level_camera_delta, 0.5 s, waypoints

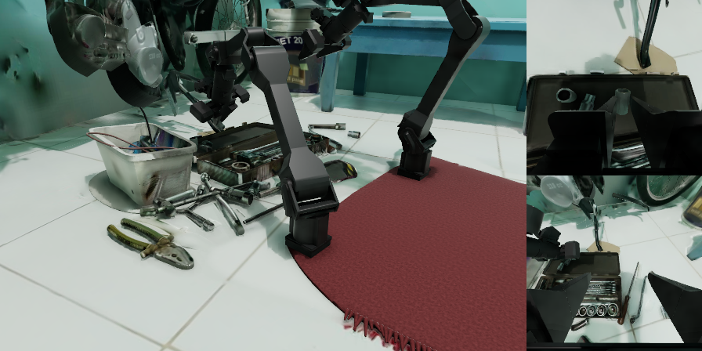R 142 120 1156, -56 66 50, 67 1 74, 86. L -136 307 1116, -20 86 46, 70 -21 69, 16. Camera 409, 0 40 92, 100 0 0

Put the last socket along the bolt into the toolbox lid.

R500500500500500500500 L500516500491513504484
